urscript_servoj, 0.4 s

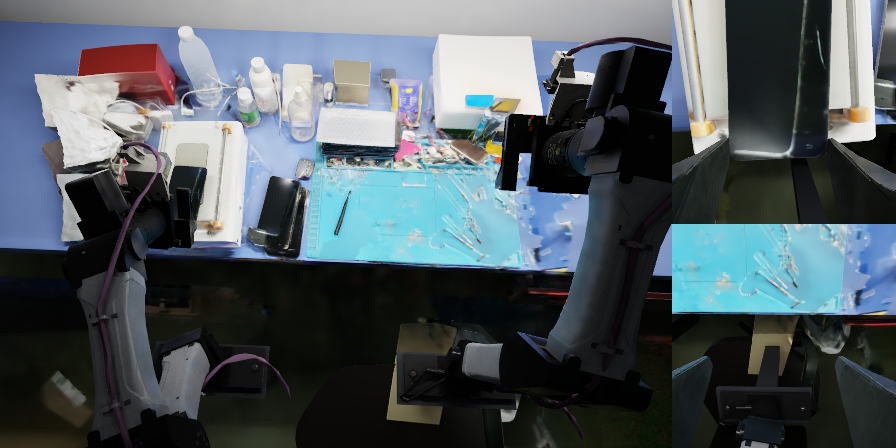R joints -11 86 111 -88 -6 -9, 273 -282 304, 46 2 -89, -1 -100 -2, 87. L joints 24 56 48 -44 19 20, 239 302 154, 66 -5 -75, -4 -100 2, 66. Camera -26 -1 872, 36 1 -93, 4 -100 0
servoj([-0.1996, 1.4993, 1.9334, -1.5390, -0.1115, -0.1631]) # right
rq_move(0) # right
servoj([0.4273, 0.9743, 0.8411, -0.7708, 0.3250, 0.3508]) # left
rq_move(61) # left

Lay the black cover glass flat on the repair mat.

servoj([0.4317, 0.9716, 0.9121, -0.8082, 0.3306, 0.3539]) # left
rq_move(94) # left
